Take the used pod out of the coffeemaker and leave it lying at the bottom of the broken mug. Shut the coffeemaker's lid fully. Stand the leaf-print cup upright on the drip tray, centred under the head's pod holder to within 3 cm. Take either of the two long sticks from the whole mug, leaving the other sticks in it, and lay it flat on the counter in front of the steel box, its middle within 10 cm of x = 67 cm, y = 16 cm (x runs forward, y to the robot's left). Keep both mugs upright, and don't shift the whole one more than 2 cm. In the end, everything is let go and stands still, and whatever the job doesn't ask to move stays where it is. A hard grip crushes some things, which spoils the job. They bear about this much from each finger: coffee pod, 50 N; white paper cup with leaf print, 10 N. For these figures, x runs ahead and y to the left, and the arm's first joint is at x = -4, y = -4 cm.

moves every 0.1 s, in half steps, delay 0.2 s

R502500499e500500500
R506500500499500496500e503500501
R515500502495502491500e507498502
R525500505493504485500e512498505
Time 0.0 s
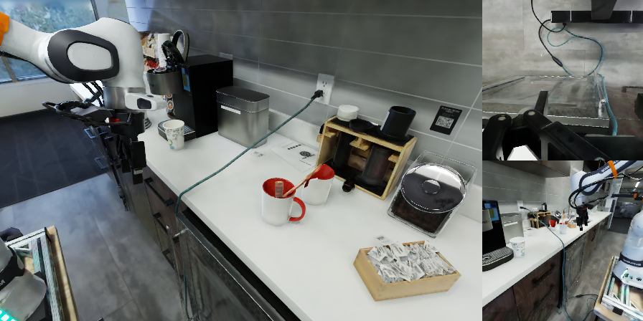C533 R437591367495596472436518575088e356484312

R537502509491504478500e519496507
R547502517489506472500e526494511
R555500522490506468500e531494513
R562498531491506463500e537492518
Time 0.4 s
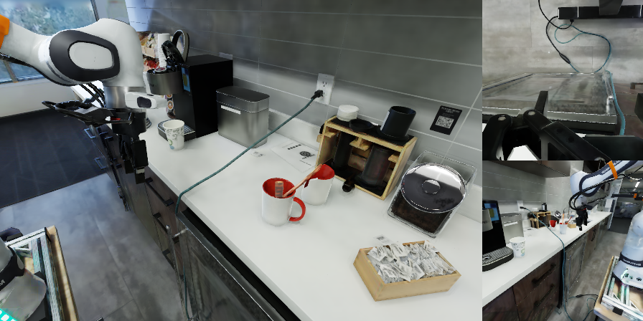C533 R440591367502595469439526575088e357483312

R567494540491506459500e540492521
R573492552494506456500e544492526
R575490565498504453500e547492529
R575490577503502451500e550492532
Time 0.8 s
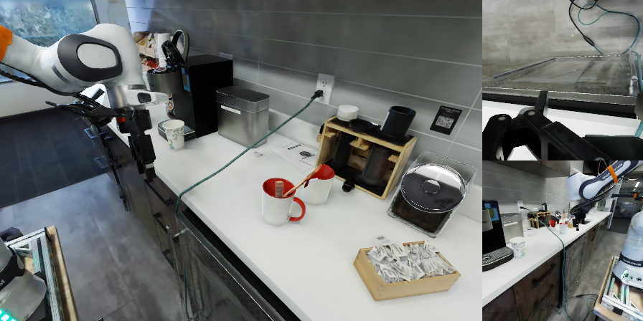C533 R448591371520591464447541574088e361483314

R572490590507500450500e551494536
R566490603514498450500e550496539
R557490616518494450500e549496543
R549492629522492451500e549498548
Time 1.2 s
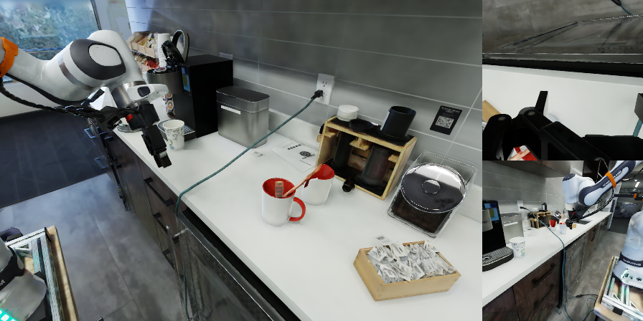C533 R458590382543584466459552575088e366482317

R536494640527488454500e547500550
R523498648533484458500e544502553
R509502654537482463500e541502556
R495506657538480469500e539504557
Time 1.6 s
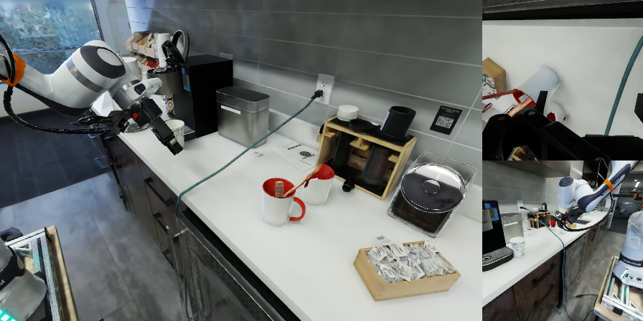C533 R462589401565573480466551579088e371482323

R479510660540476475500e535506558
R464516658540474481500e533508559
R450520654539472485500e529510560
R439526647539472492500e525510559
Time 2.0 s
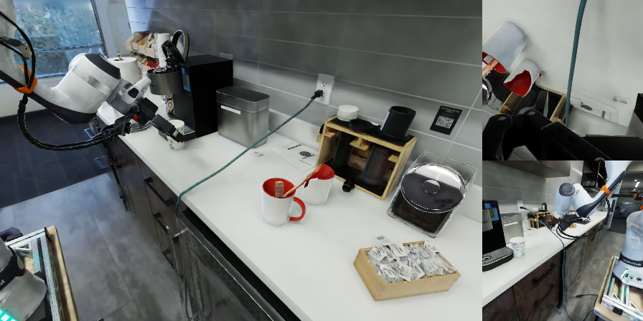C533 R458590423576565503463540584088e375482330

R430530637539470496500e522512558
R423534627536470501500e518512557
R417536616533470506500e515514554
R412536605530472509500e512514553
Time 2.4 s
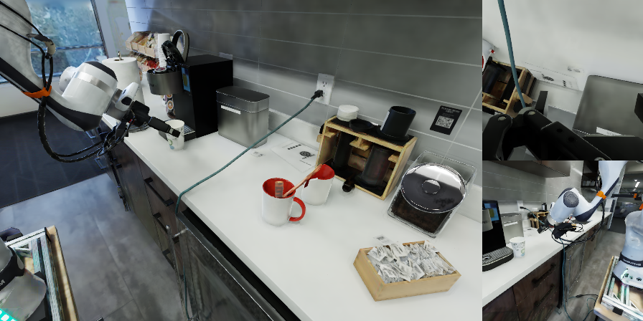C533 R447595442576559527451526583088e378483337

R412536595526474511500e509514549
R413536584523476512500e507514548
R418536572519476513500e506514544
R427532561515480514500e504512539
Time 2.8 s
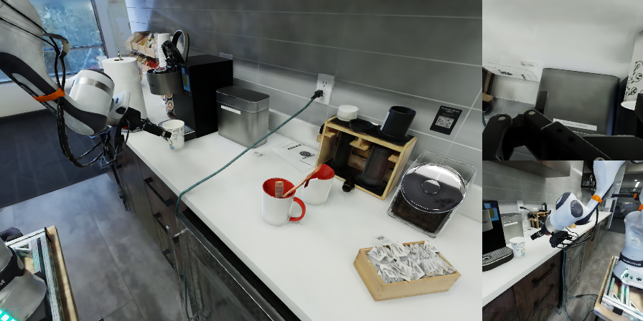C533 R433601455568558545438513578088e379485343

R440528550512482513500e503512535
R452522542510486512500e503510529
R465516534509488508500e501508525
R477510526506492506500e502506518
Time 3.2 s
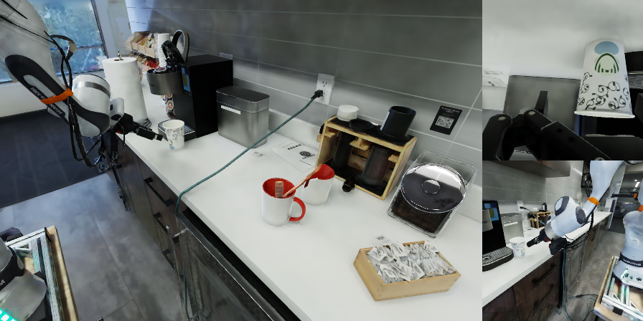C533 R422606461560559554431504572088e379486347

R488504521504494505500e502504512
R495500516503496503500
R498498515
R498496515
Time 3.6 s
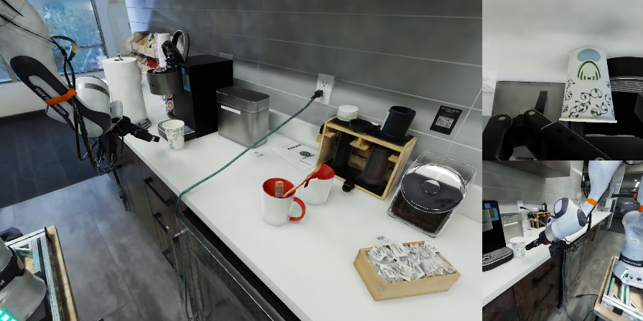C533 R419608463557559556429502570088e379487349

R498498515
R498498515
R500498513
R500500508
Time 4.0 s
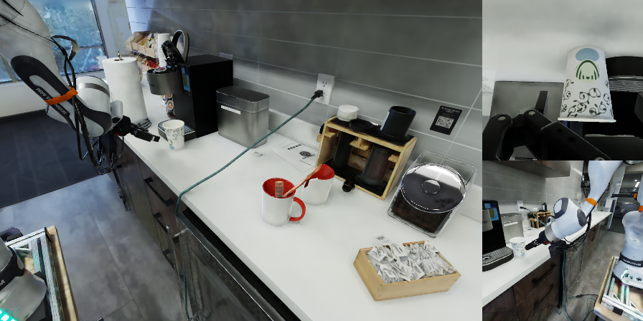C533 R419607463557559557429501570088e379487349

R499500504
hold
hold
hold
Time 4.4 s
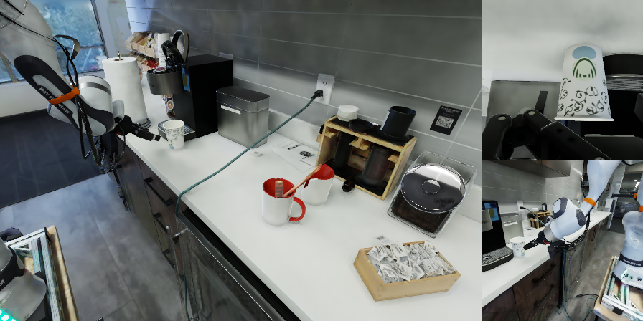C533 R419607465556559558428500570088e380487350

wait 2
R512512513
R523524526
R533536540
R538546549
R542548554
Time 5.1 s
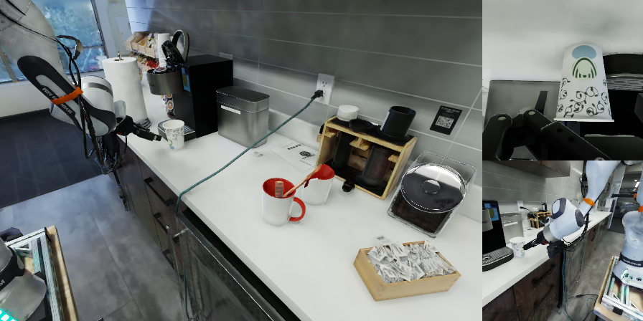C533 R421609467556558558428500569088e381489353

R542544554
R541534552
R538524549
R537514545
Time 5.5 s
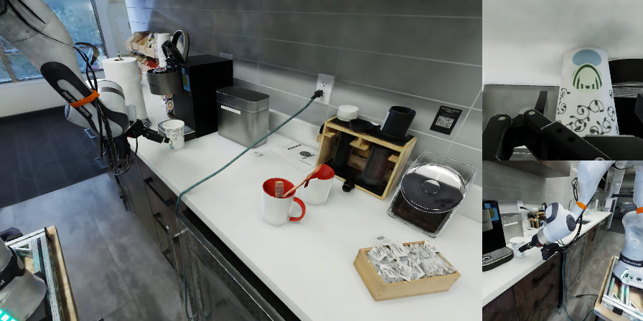C533 R427615473557559558428501570088e383493361

R536508541
R535506537
R535506537
R525504526
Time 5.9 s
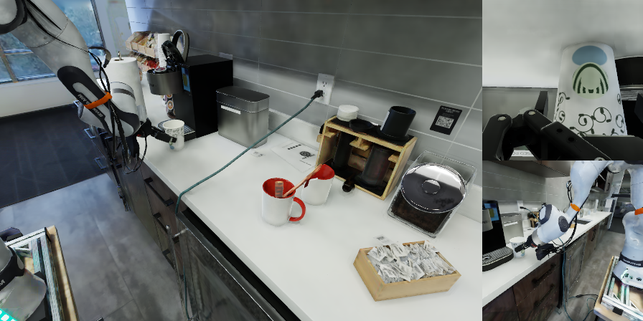C533 R432616479557559558429499570088e386496366

R516504518
R507502510497498499493
R504500505497498499493
R503500501497498499495
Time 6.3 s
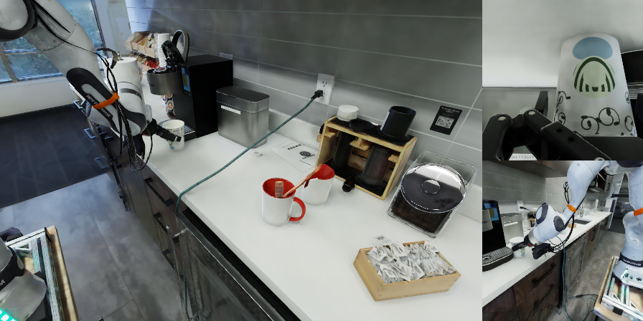C533 R435617482557559558429498570086e387498368

hold
hold
hold
hold
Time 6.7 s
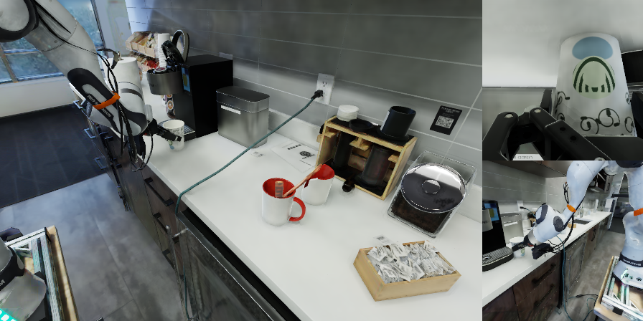C533 R435617482556559558429499570081e387498368

hold
hold
hold
R500490500
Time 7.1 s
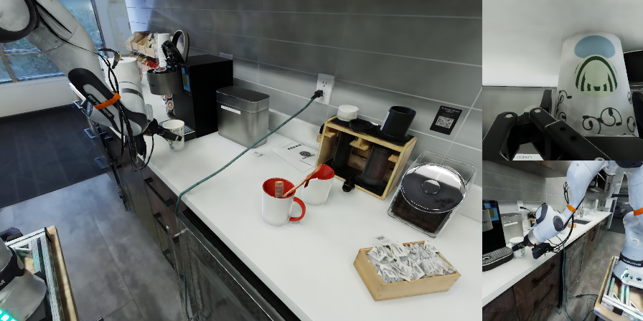C533 R435617482556559558428500570081e388498368

R502480499
R502470499
R501462497
R500446492
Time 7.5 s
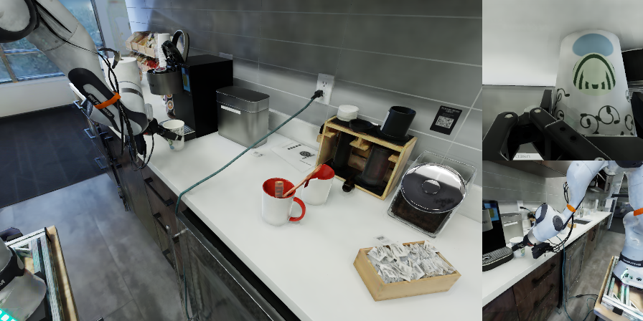C533 R435616483556559558428500569081e387498368

R500434485
R500424481
R502420474
R502422468
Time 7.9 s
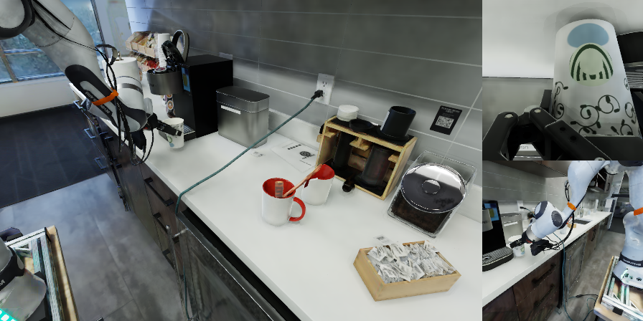C533 R435610485556559559428500569081e387497366

R501428462
R498450461
R497470463
R496488468
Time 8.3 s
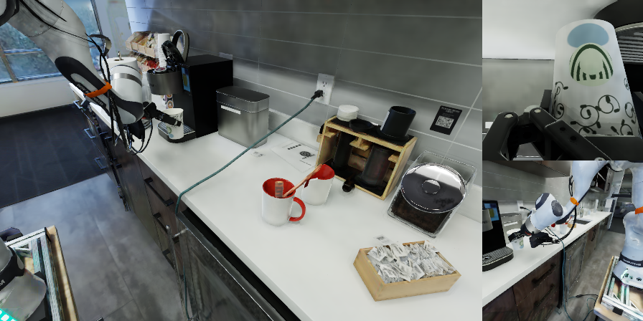C533 R436599484556558559427499569081e386493361

R497496470
R498498473
R498496473
R499494477
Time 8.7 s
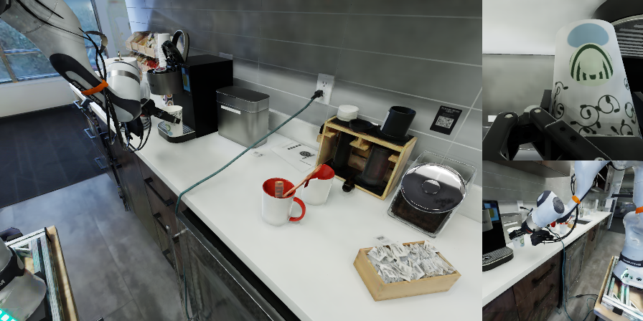C533 R435598483556558559427500569081e385492358

R497492484
R498492492
R497496499
hold
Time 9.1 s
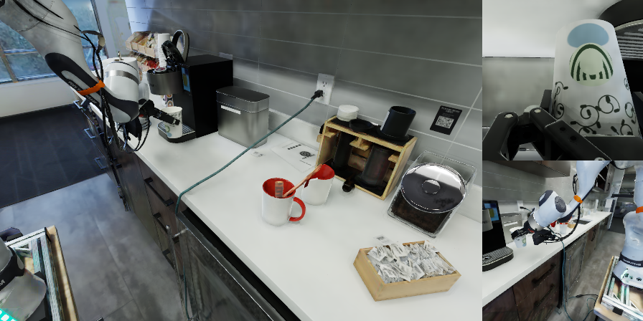C533 R435597480556559558428499570081e385491357

R501502504
R503504503
R503504503
R503504503
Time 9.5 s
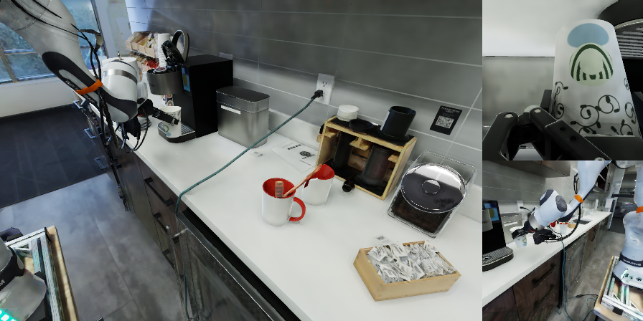C533 R435597480556559558428500570081e384491356

R501504504
R501504504
R501504504
R501504504
R491502526503498495500
R480502550506496494500
R469500575512496490500
R462500594515494489500
R461502602517494488500
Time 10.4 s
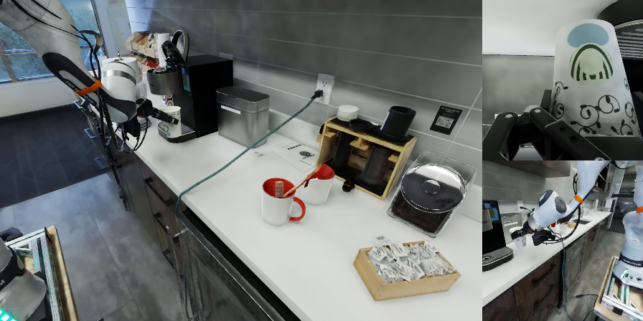C533 R433597483558557559428502569081e384492358

R462502606518494490500
R465502608516494491500
R467502607515494493500
R467502607513494496500
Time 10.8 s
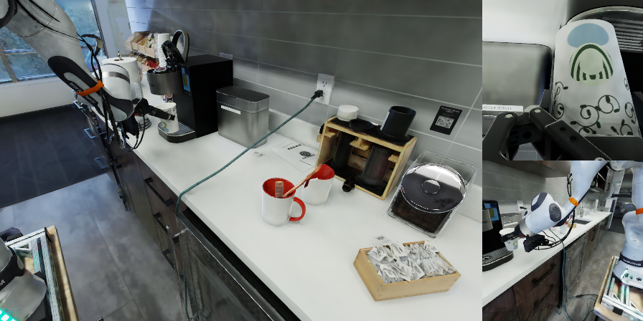C533 R427597495560549563427502568081e382495365

R467504607512496498500
R467506607510498499500
R469506600506500500500
R477506579
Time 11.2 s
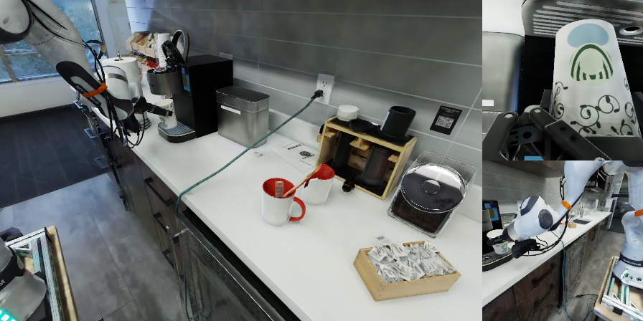C533 R421598508560545566425502567081e382501373

R484508568
R487508559
R494504546
R495510537
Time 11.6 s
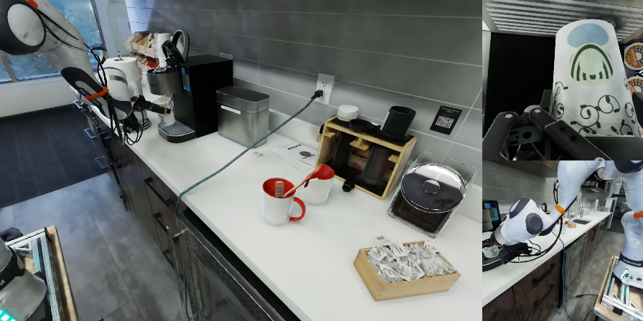C533 R417599516560544566426501567081e381506379

R498516528
R499514523
R500514519
R499512517
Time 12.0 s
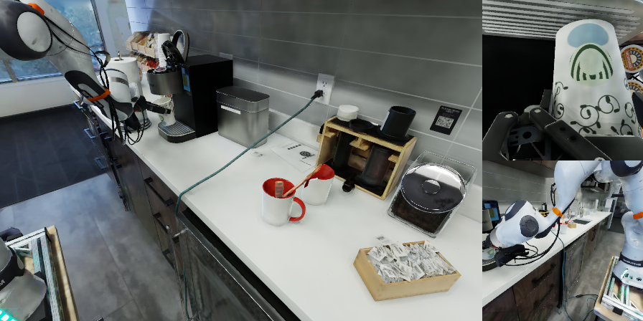C533 R417601519560544566426501567081e381508381

R499510517
R499512517
R499514517
R499512517
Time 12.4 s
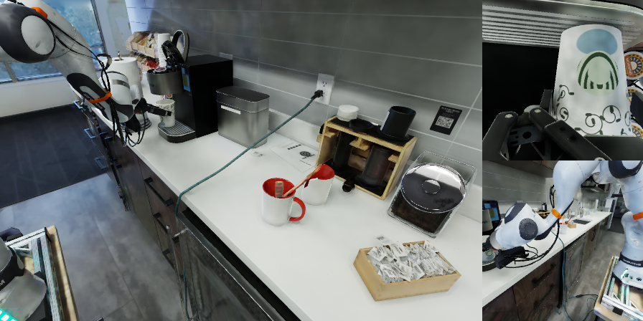C533 R417604519560545566426502567081e381510382

R499508517505498503507
R499502517505498503507
R499496517507498502505
R499494517507498502500
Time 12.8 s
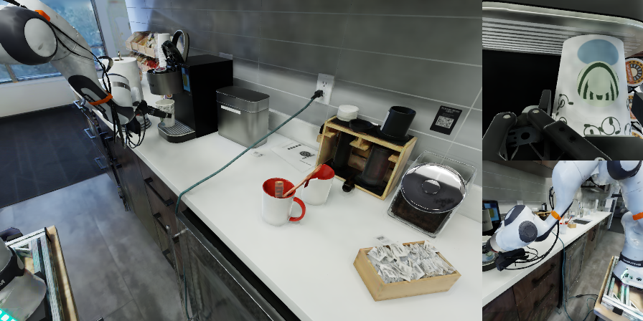C533 R417606519561546565426503567088e381511383

R498494515507498502500
R498496515507498502500
R500498513
R499500511
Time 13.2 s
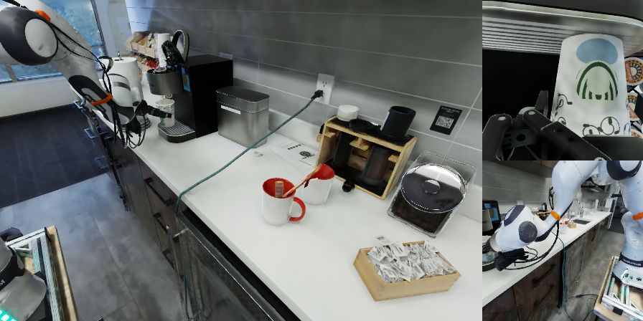C533 R417605520560545566426501567088e381511383

R502502506
hold
hold
hold
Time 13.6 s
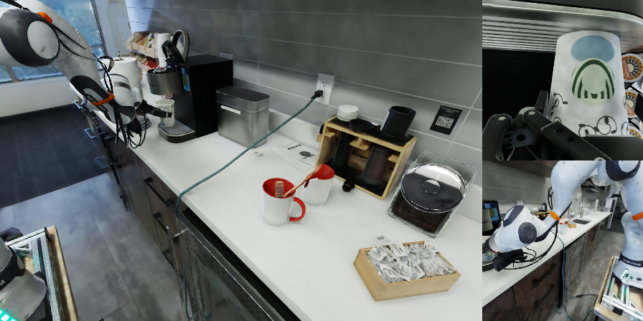C533 R417605521560544567425500567088e381512384

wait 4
R488496481
R478494463
R461490441
R448484420
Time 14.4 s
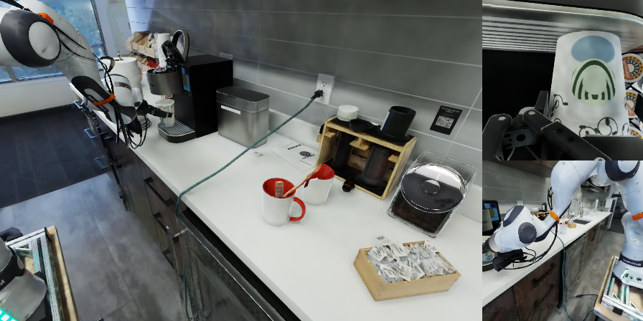C533 R416606521560544567425500566088e382511384

R440470408497502499500
R439456400497504499500
R450426407491506505500
R462402413485508513500
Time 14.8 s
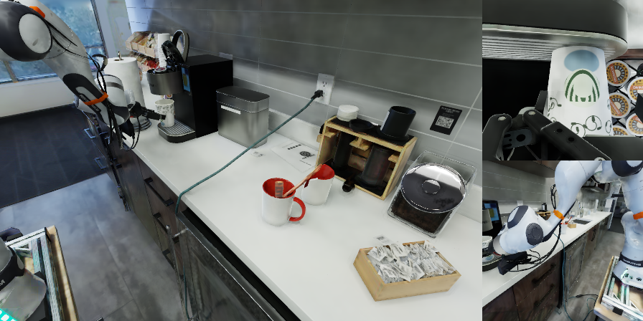C533 R407605515557545568424499564088e379506379

R480376431479508519500
R489364445474506525500
R494360456471504528478
R496366461469504529478
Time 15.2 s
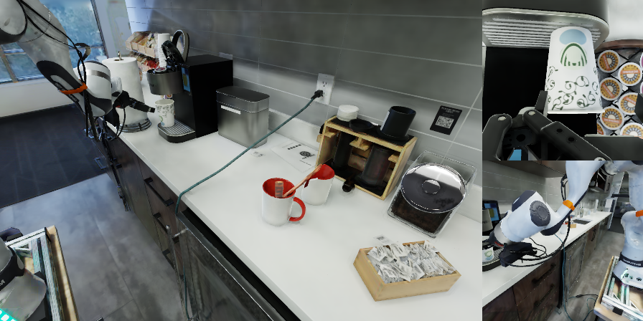C533 R402592509556553564426496567088e378498371

R494372466469502529481
R490374474469500529492
R491376480469502529500
R491378484467502529500
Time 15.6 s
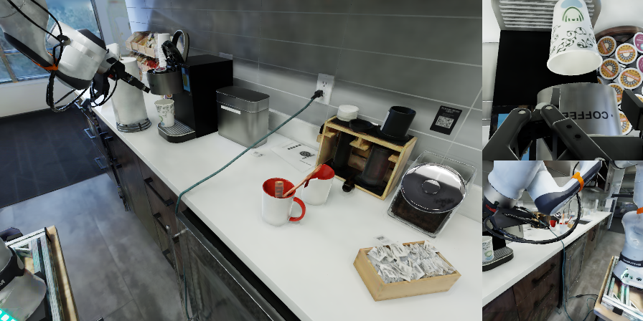C533 R402568506546571554430493571066e378491360

R507398502469500529500
R523420520470500530500
R542462541474498525500
R550496560477498522500
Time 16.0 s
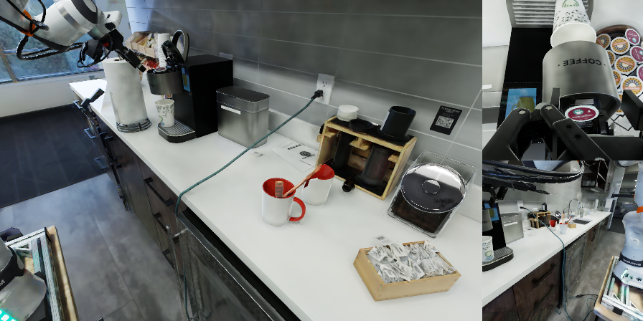C533 R403548505537582543433492574066e379491359

R534520556483496518500
R526530555486496515500
R517528547488496514500
R513518540489496512500
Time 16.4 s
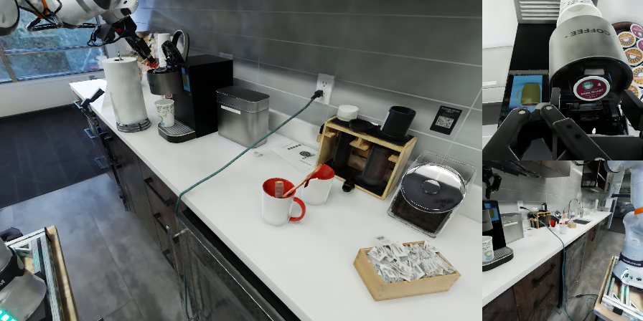C533 R413546511532587537434493575066e382497367

R510512532491494511500
R501508523493494511500
R497510518492494509500
R493512513492494509500
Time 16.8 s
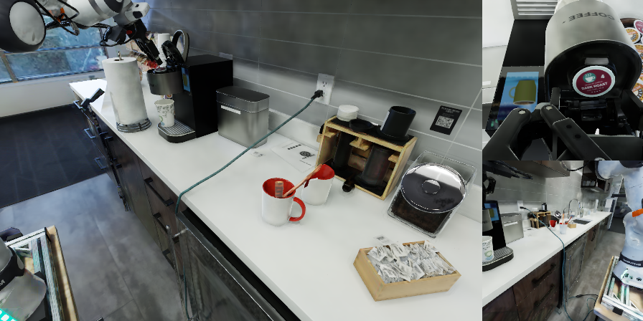C533 R417548517530589535435492576066e385503374

R493514511492494507500
R493514511494494506500
R493514511494494506500
R495514510494494506500
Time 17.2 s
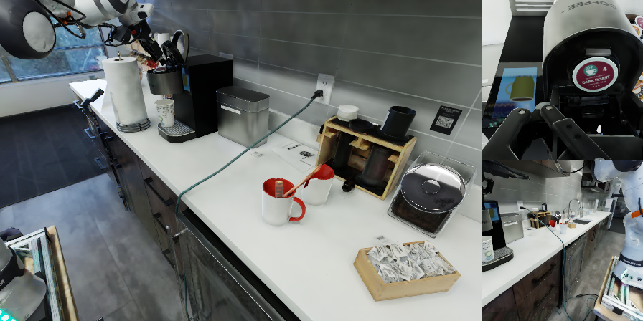C533 R419549519530589535435492576066e386506377

R492512507494494506500
R488510502494494506500
R485510498494494506500
R482508495494494506500
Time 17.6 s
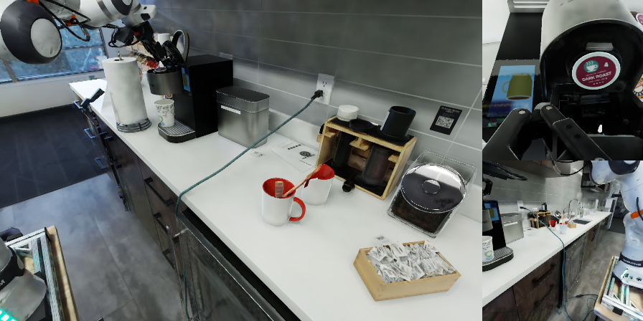C533 R421550521530589535435492576066e387508379

R480506496494494506500
R479506494494494506500
R482506497493494504500
R489504497495496504500
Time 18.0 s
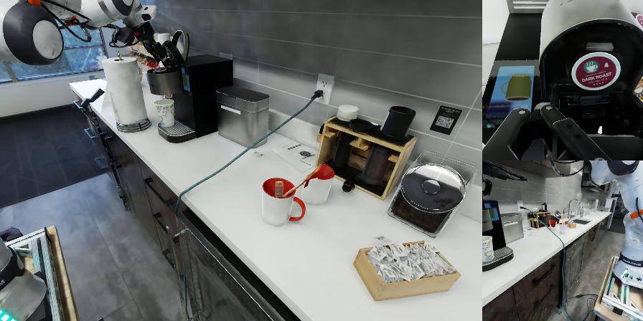C533 R420550520528590534434492575066e387508380

R492502500
R496502501
hold
hold
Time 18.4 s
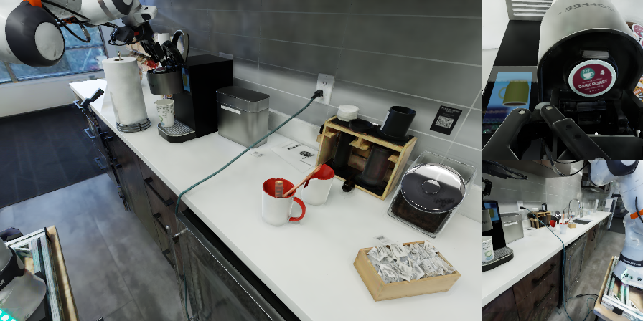C533 R419551520526591533433492574066e387509380

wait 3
R501508502
R499516504
R499522504
R500526506
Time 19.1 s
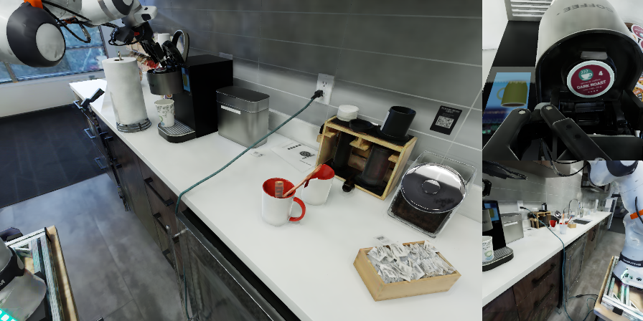C533 R418552520526591532433492574066e387510381

R502526506
R502526508
R502518508
R504510505
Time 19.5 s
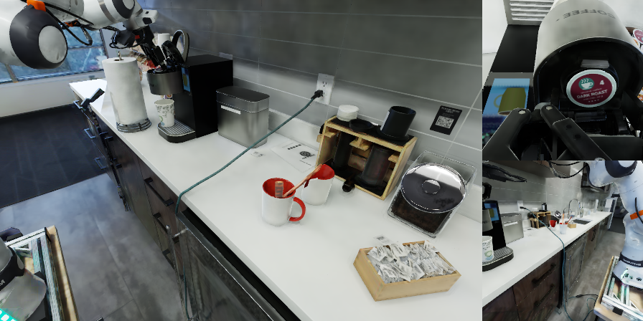C533 R418555521525592531433493574066e387510382

R503504503505502496500
R503502503505502496500
R503502503505502496469
R503502501505502496469
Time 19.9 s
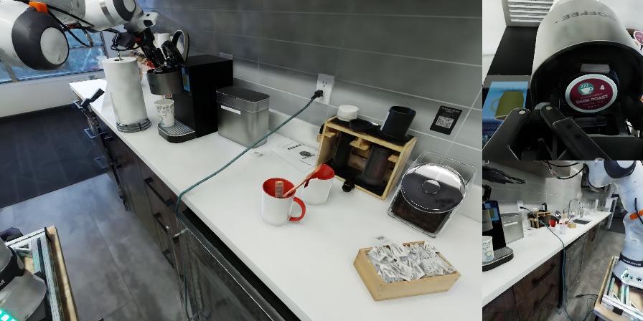C533 R418556521525592531433493574066e387511382

R504504499503502497472
R503506495501502497483
R498508494500502500486
R498508494500502500486
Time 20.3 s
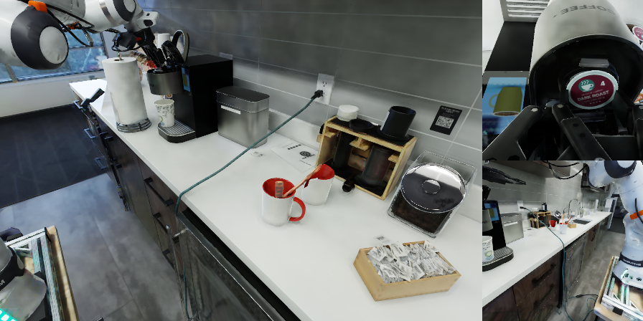C533 R419556522526591533433492574049e387510382

R498508494500502500486
R499508496
R499508496
R499508496
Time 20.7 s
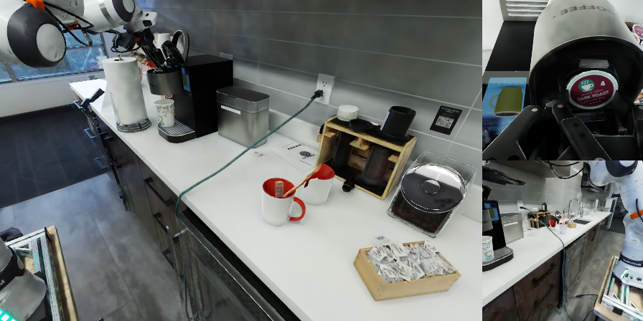C533 R418556522527590534433492574049e387509381

R501508496
R500496494
R500484494
R499466490
R498450488
R498430486
R496412489
